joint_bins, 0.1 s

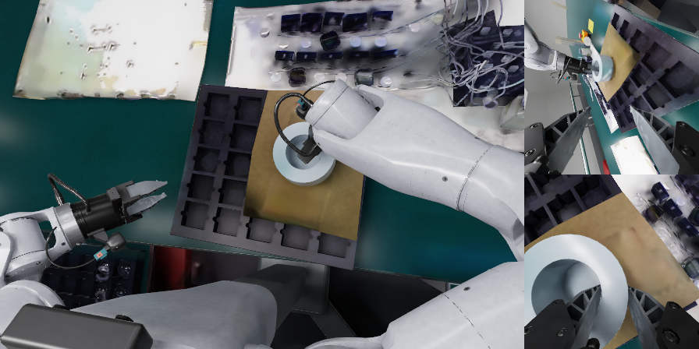R joints -3 -36 -25 -111 87 50 -8, 369 -125 105, 15 21 -97, 81 -59 0, 30. L joints 161 -55 -130 -144 48 -44 -21, 222 166 219, 50 -68 -53, -32 42 -85, 59. Camera 166 -196 879, 14 23 -96, 10 -97 -22

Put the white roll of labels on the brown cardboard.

134 126 119 129 132 122 128 0 128 128 128 128 128 128 128 187
